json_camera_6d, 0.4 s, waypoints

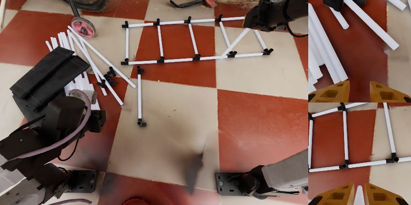R 318 -264 457, -14 -27 95, 98 9 17, 10. L -208 39 511, 14 -27 95, 99 5 -13, 21. Camera 558, -2 -39 -92
{"right": {"position": [0.318, -0.264, 0.457], "rotation": [0.135, -0.959, -0.249, 0.980, 0.093, 0.174], "gripper": 0.010}, "left": {"position": [-0.208, 0.039, 0.511], "rotation": [0.016, -0.961, -0.275, 0.990, 0.054, -0.134], "gripper": 0.021}}

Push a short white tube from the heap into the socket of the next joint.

{"right": {"position": [0.406, -0.302, 0.479], "rotation": [0.150, -0.928, -0.342, 0.987, 0.163, -0.009], "gripper": 0.000}, "left": {"position": [-0.309, 0.049, 0.491], "rotation": [-0.333, -0.939, -0.088, 0.935, -0.341, 0.098], "gripper": 0.021}}
